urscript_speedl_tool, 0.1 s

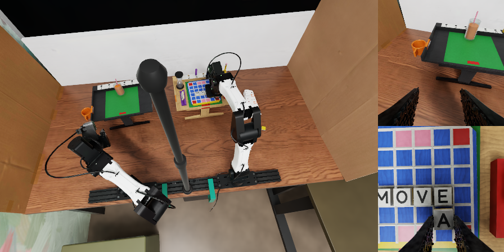R 109 834 658, -8 90 43, 99 1 17, 21. L -438 762 386, -31 41 86, 94 1 34, 45. Camera 1011, -2 88 48, 100 2 0

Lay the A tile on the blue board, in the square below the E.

speedl(in_tool([-0.007, 0.000, 0.017, 0.00, -0.07, 0.01]), a=5) # right
rq_move(228) # right
speedl(in_tool([0.000, 0.000, 0.000, 0.00, 0.00, 0.00]), a=5) # left
rq_move(132) # left
